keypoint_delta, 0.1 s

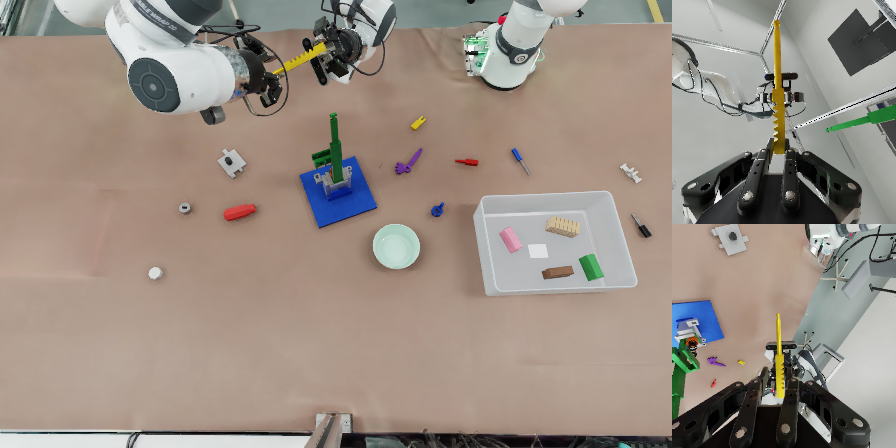R -148 647 584, 30 67 68, -38 -56 73, 30. L -56 662 642, -30 -67 -68, 38 57 -73, 17. Camera 1022, -3 94 35, 100 4 0

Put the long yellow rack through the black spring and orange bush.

R504499493500498502505502496 L500500500493490513507510487
